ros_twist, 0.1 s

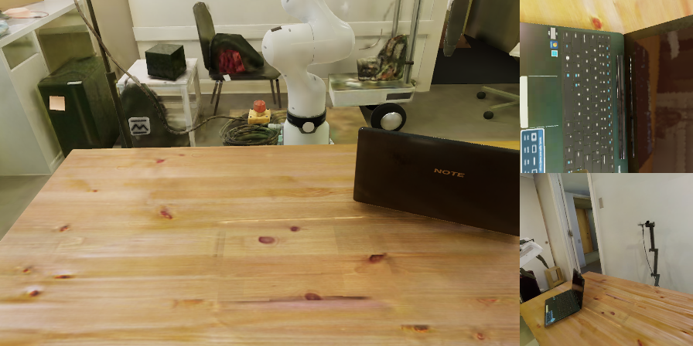R 378 208 284, 44 -17 -88, 80 -36 47, 80. Camera 1073 -139 500, -82 -1 -57, 1 100 -3

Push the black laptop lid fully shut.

twist: {linear: {x: 0.000, y: 0.000, z: 0.000}, angular: {x: -0.03, y: 0.00, z: 0.03}}
gripper: {position: 0.080}
